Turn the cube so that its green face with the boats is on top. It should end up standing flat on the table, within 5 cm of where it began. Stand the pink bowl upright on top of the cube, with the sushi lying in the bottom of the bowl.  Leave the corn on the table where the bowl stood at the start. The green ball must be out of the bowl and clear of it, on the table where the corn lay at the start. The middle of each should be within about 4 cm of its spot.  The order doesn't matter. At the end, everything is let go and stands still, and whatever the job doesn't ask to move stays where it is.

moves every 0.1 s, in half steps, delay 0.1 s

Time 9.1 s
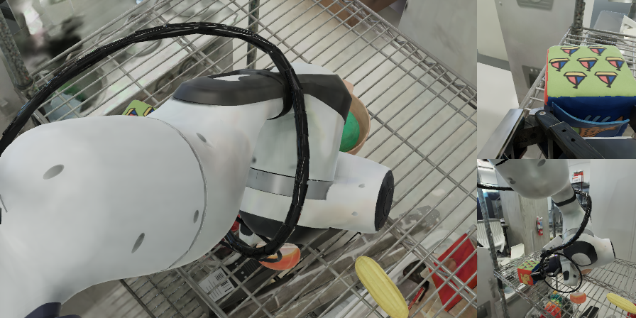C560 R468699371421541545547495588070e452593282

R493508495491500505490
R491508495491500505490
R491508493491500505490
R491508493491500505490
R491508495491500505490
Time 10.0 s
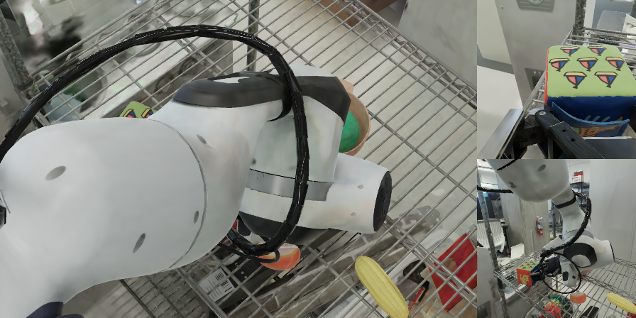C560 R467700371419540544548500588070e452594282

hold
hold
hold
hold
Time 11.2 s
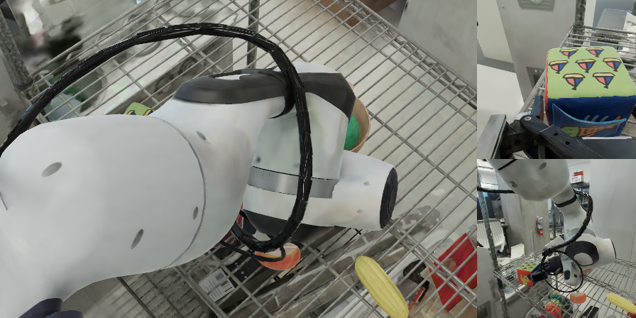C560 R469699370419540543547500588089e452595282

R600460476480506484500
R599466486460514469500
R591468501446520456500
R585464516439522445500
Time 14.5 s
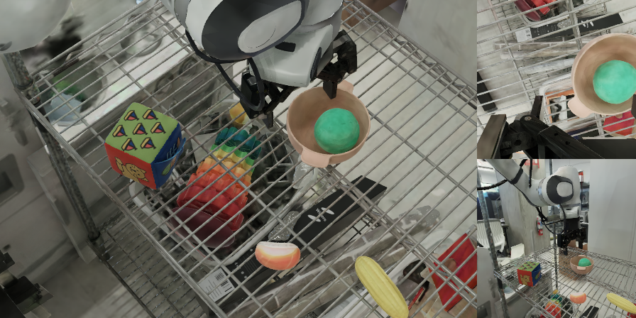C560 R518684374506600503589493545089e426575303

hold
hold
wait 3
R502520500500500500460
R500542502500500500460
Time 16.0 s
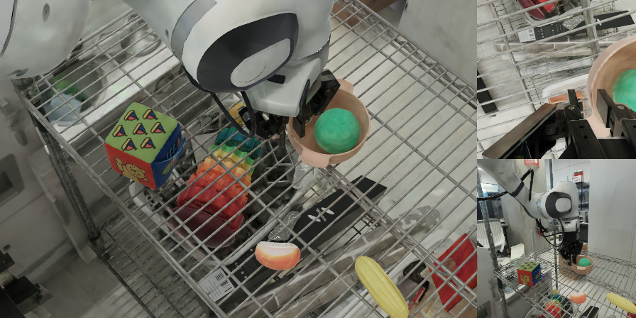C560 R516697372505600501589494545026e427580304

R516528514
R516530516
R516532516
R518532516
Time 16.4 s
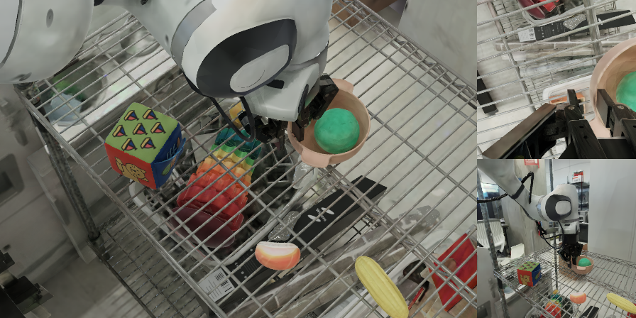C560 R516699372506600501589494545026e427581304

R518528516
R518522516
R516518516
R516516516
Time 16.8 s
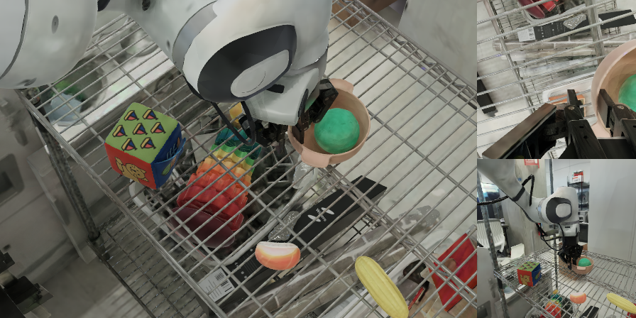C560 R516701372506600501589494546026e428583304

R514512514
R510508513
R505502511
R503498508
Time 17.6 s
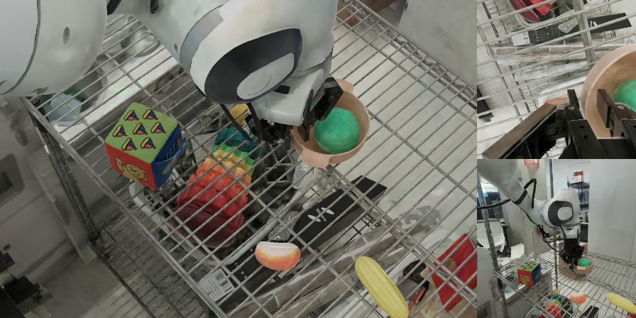C560 R518703375507600503589493545026e429587305

R497498494
R497498494
R497498494
R497498494
R497498494
R497498494
R496498497
R496498497
R496498497
R496498498
R496498498
R496496498
R496496498
R496496500500500500474
R496496500500500500474
R498496500500500500478
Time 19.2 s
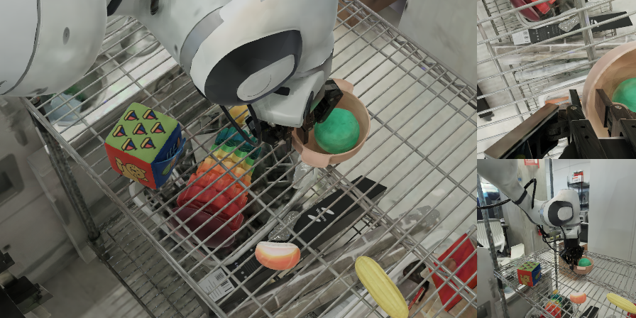C560 R518703374506600503589493545018e429586305

R498498500500500500488
R500498498500500500495
hold
R500480500
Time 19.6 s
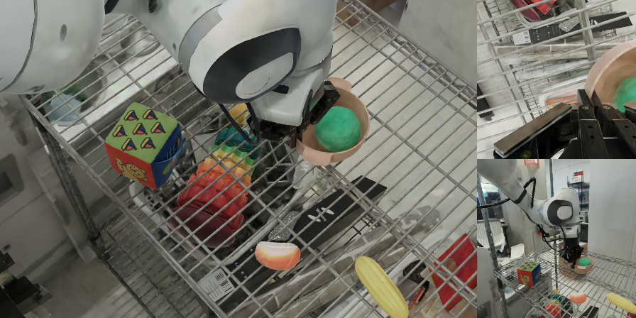C560 R518702374506600503589493545005e429586305

R500458500
R484424498
R467396496
R428394490
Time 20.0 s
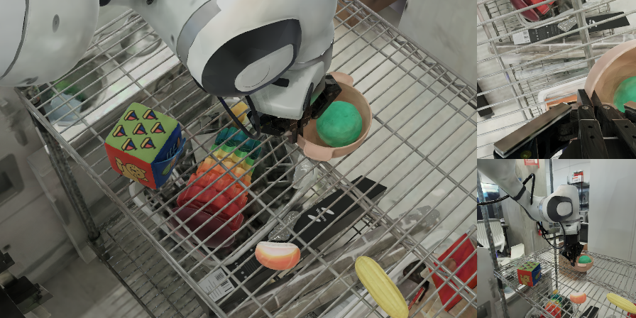C560 R518697374507600503589492545005e427582304

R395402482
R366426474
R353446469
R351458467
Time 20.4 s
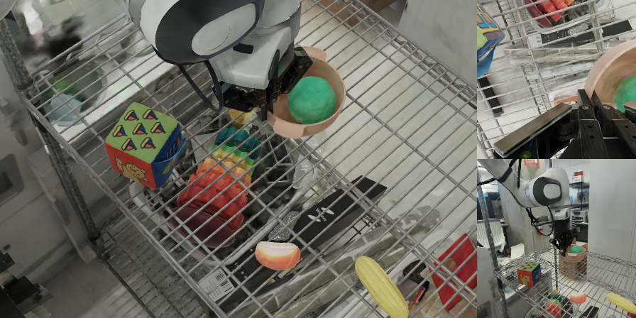C560 R504684374505600503589494546005e418567303

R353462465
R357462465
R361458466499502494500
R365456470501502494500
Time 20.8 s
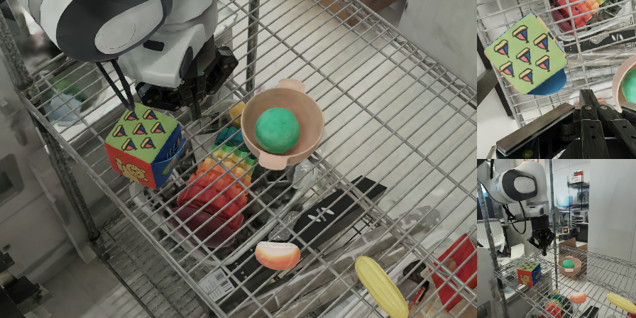C560 R478680370503600502589496546000e405552298

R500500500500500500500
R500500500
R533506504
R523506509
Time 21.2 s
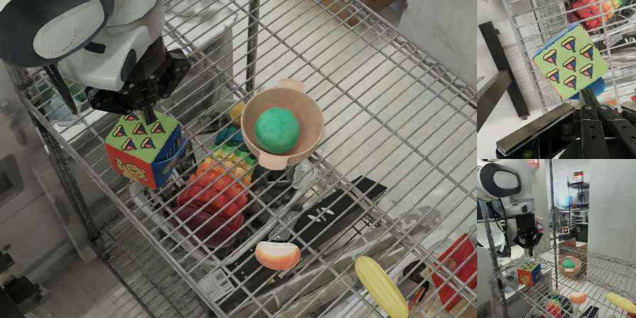C560 R470678367502600502589497546000e400547295

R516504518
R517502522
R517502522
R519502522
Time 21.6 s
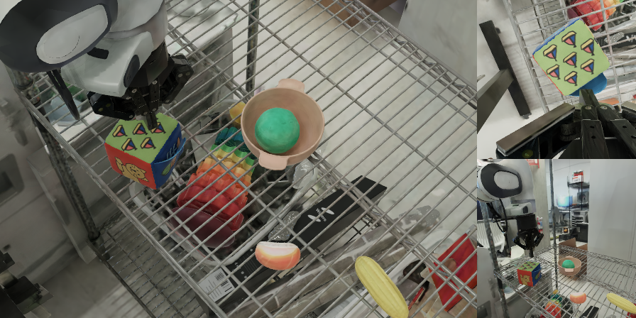C560 R470679366502600502589498545000e401547294

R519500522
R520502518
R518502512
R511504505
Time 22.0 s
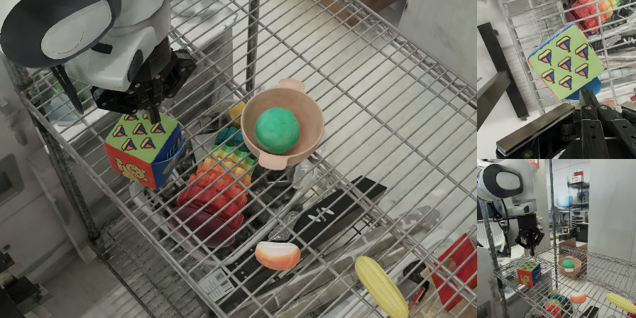C560 R471678369502600503589497546000e402547295

R504502502
hold
hold
hold
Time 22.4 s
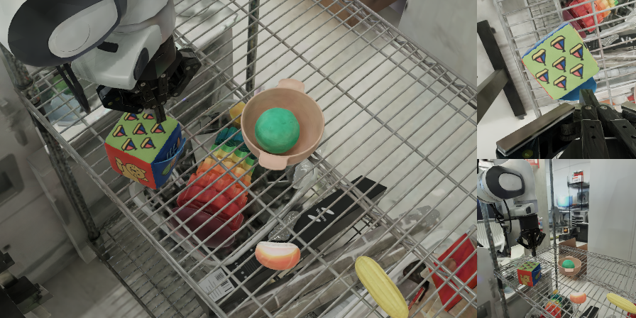C560 R473679369503600502588496547000e402548296

hold
hold
R520500502500500500526
R543502505500500500526
R584506510500500498522
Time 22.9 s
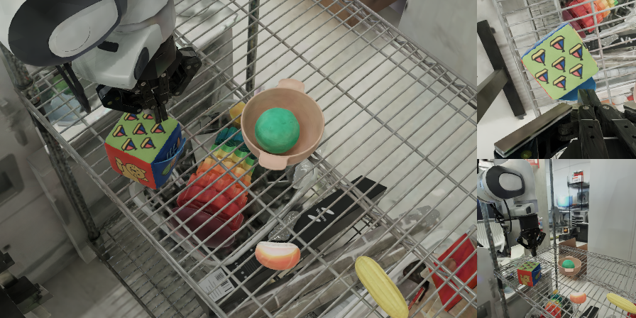C560 R473679369503600502589496546009e403549296

R614514513500500498513
R620518514
R615522517
R591522519498496502500
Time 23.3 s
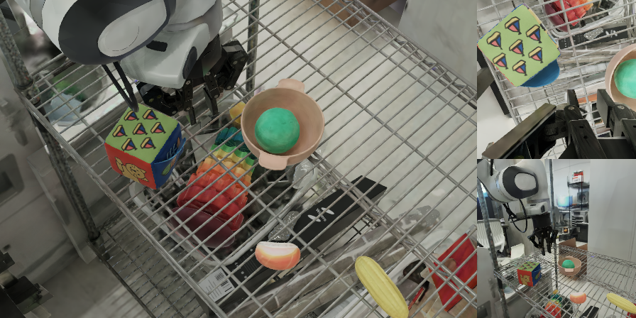C560 R489679370506600503589493545027e408554298

R569520524
R545520523
R531518521
R516520516
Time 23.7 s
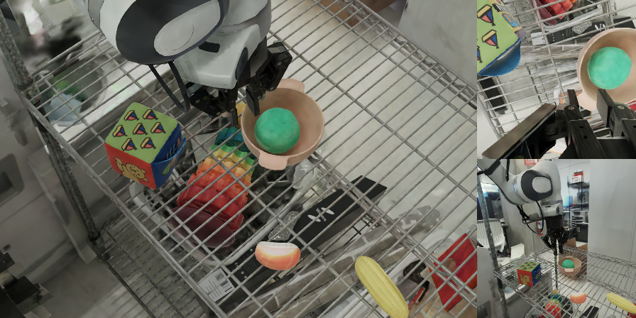C560 R501681371508600502589492545027e415560301

R508520513500498504500
R499516510
R495512509503498506500
R495508509503498506500
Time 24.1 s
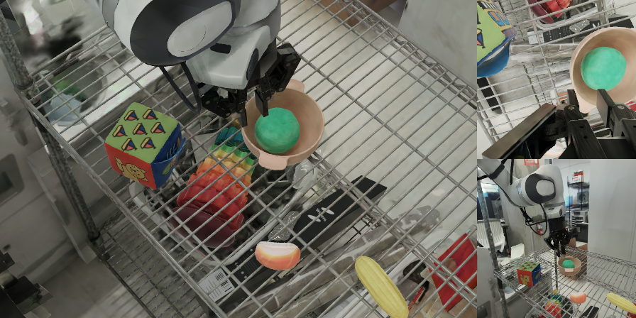C560 R503683372508600502589492546027e416563302

R495504509503498506500
R495504507503498506500
R493504507503498506500
R493506505
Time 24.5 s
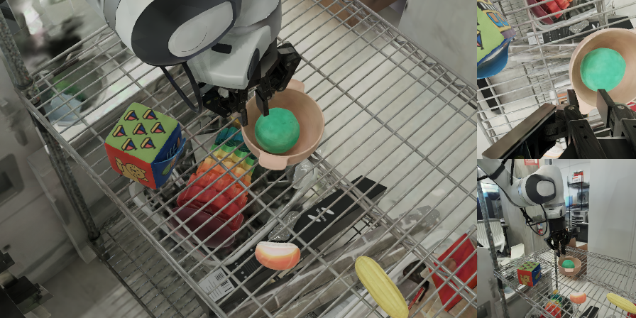C560 R503683372508600502589492546027e416564302

R494504503
R496502502
hold
hold
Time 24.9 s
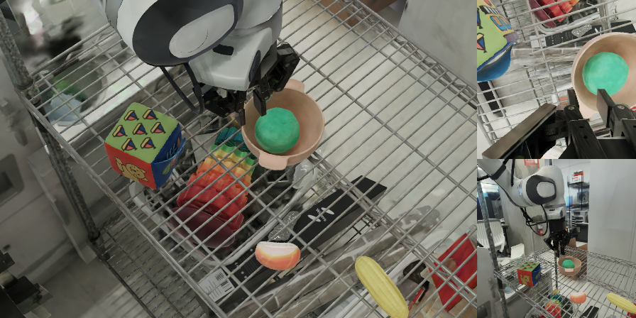C560 R502684373506600503588493546027e417564302

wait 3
R498522500
R498542500
R498562502
R502570504
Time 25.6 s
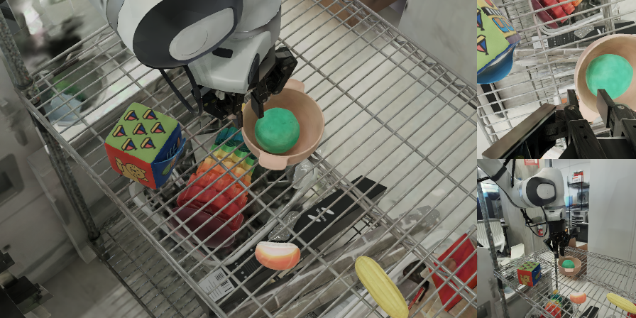C560 R501686373504600503589495546027e417566303

R507564505
R511554507
R511542509503500494500
R511530509503500496500
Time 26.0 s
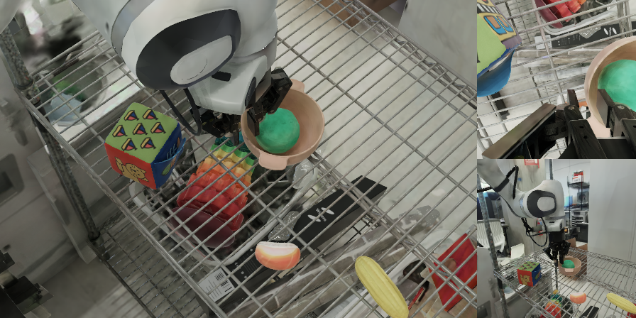C560 R500696372504600502589496546027e419570305

R511520509
R511516509
R511516507503500496500
R509518507503500496500
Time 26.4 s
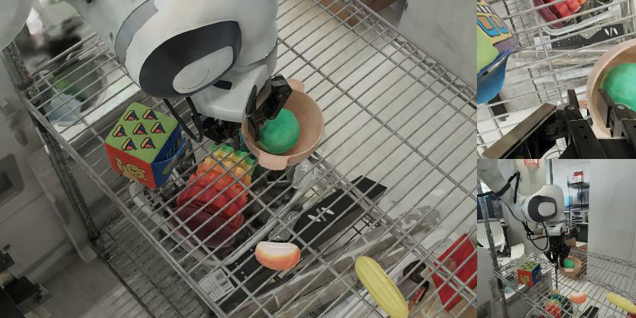C560 R500699373503600502589496546027e419573306

R509520507503500494500
R509520507503500494500
R509514507
R509508505
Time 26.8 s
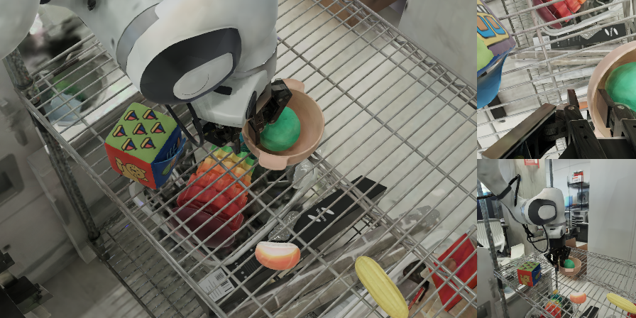C560 R501702373504600502589496546027e420574306

R509504505
R509500505
R507500505
R507500505
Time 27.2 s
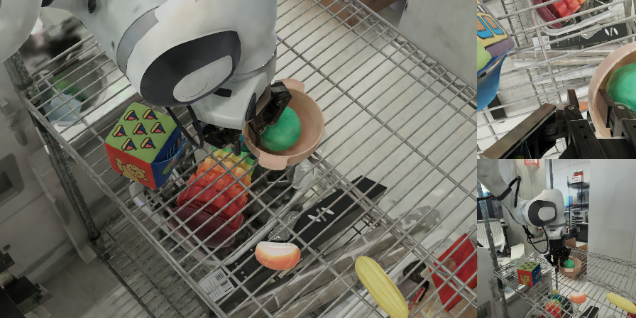C560 R501703373504600502589495546027e420575306

R504502503
hold
hold
hold
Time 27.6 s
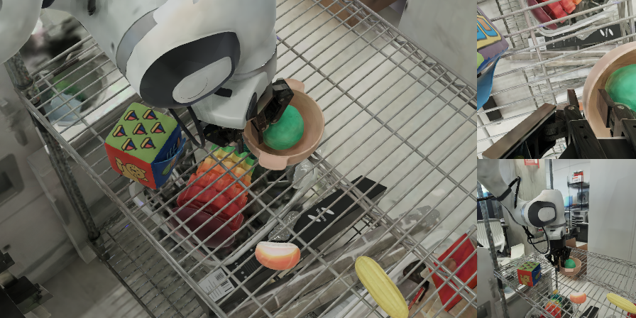C560 R502703374506600503589493546027e420575306

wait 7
R498496500
R498496500
R498496500
R498496500
R498496500
R498496500
R498496500
R498496500
hold
hold
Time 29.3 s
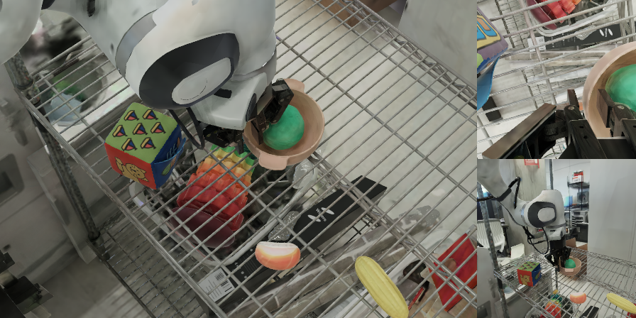C560 R502703374506600503589493546027e420575306

R498500498498500502474
R500500498498500502474
R500500498498500500478
R500500498498500502488
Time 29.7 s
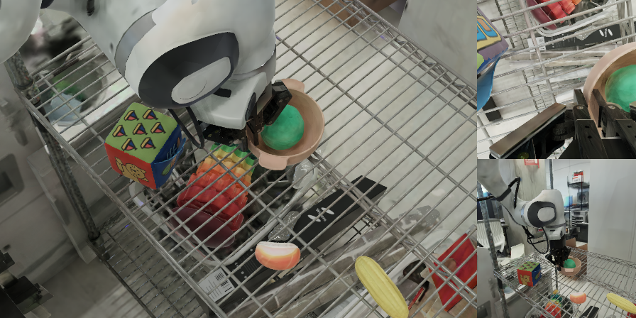C560 R502703374506600504589493546009e420575306

R500500496498500502495
R498500496498500502495
R498480496
R500460496
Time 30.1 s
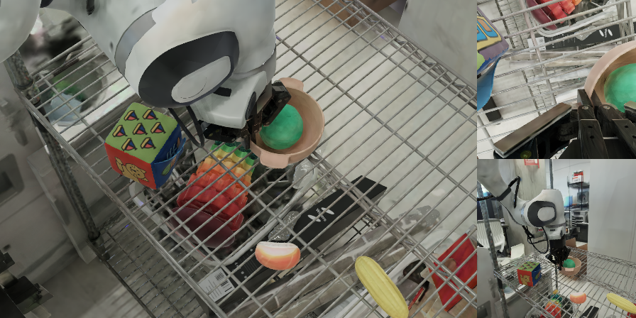C560 R501702374506600503589493546005e420574306

R491424495
R483394494
R452382488
R425380481
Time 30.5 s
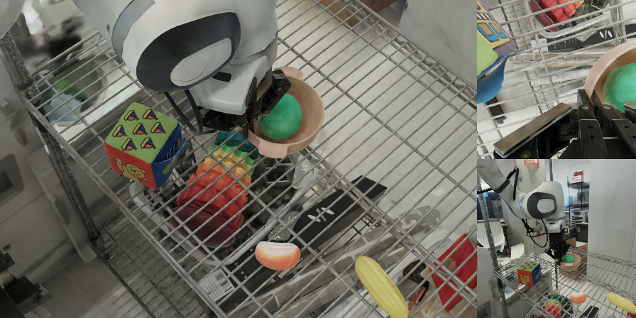C560 R500692375504600504589494546005e417568304

R392404471
R372426461
R360446456496502497496
R360456456497502494496
